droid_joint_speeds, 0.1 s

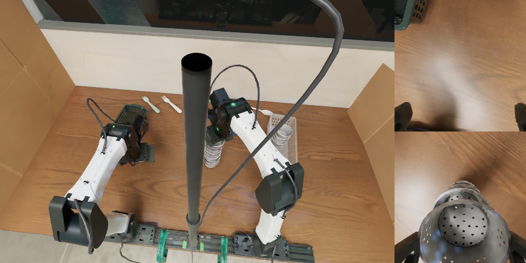R joints 31 106 106 -76 -4 -5, 340 -53 221, 19 16 -97, 56 -83 -3, 75. L joints -5 74 66 -72 -3 -17, 240 244 177, 15 5 -99, 23 -97 -1, 92. Camera -112 -8 930, 56 4 -83, 9 -100 2

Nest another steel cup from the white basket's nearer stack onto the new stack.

[0.03, -0.03, -0.09, 0.07, 0.02, 0.01, 0.23, 0.00, 0.00, 0.00, 0.00, 0.00, 0.00, 0.00]
